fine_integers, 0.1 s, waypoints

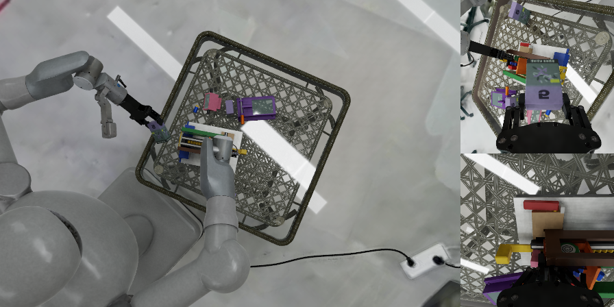R 504 -72 92, 9 5 -99, -56 83 0, 5. L 398 150 212, 11 -74 -67, -60 49 -64, 50. Camera 414 -191 1491, 7 7 -99, 71 -70 0
50357,-7225,9240,-8926,29084,393,463,39774,15015,21249,9282,-25706,11968,4970

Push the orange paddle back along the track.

50298,-7216,9209,-8827,29163,357,12,39968,14414,21566,8195,-26483,11840,692
